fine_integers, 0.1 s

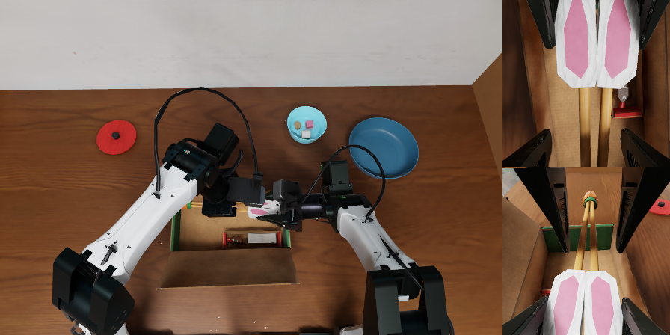R 307 -72 148, 8 95 -31, 100 -9 -1, 45. L 317 0 153, -3 -31 -95, -100 8 1, 45. Camera 78 -32 896, 41 -2 -91, -2 -100 1
30662,-7151,14839,-15177,-13765,-10827,4533,31672,34,15331,19577,-21239,3047,4537

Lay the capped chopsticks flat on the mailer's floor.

30663,-7152,14837,-15182,-13757,-10816,3502,31259,315,14629,19590,-21190,2730,4596
